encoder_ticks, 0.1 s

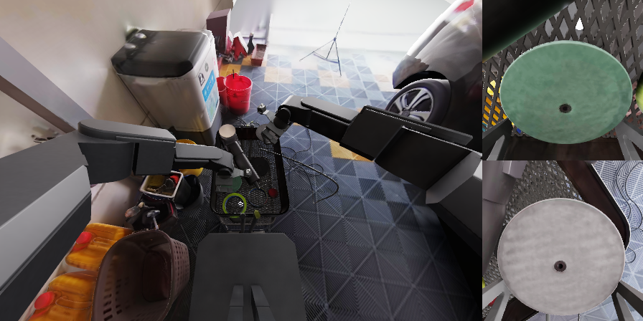R joints -54 22 74 -62 -57 12 64, 636 -105 142, 13 16 -98, 78 -63 0, 95. L joints 55 -19 -110 69 48 -18 -55, 481 102 17, 1 9 -100, -100 -1 -1, 99. Torso joints 41. Base. Camera 218 25 656, 50 1 -87, 0 -100 -1
1433,2296,2884,1341,1403,2181,2782,95,2672,1834,800,2834,2593,1842,1426,99,41,0,0,2048

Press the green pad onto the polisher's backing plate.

1433,2296,2884,1341,1403,2181,2782,85,2672,1834,800,2835,2593,1842,1426,100,41,0,0,2048
